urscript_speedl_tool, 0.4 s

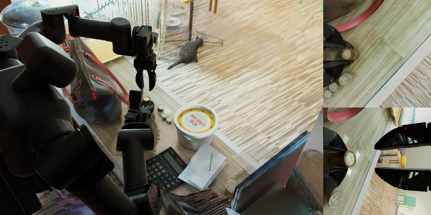R -73 915 1017, 21 34 92, 98 0 -22, 30. L -70 825 1027, 0 100 0, 98 0 -22, 27. Camera 936, 0 68 74, 100 1 0

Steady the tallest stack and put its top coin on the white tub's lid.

speedl(in_tool([0.000, 0.000, 0.000, 0.00, 0.00, 0.00]), a=5) # right
rq_move(192) # right
speedl(in_tool([-0.002, -0.001, 0.047, 0.00, 0.00, 0.00]), a=5) # left
rq_move(161) # left
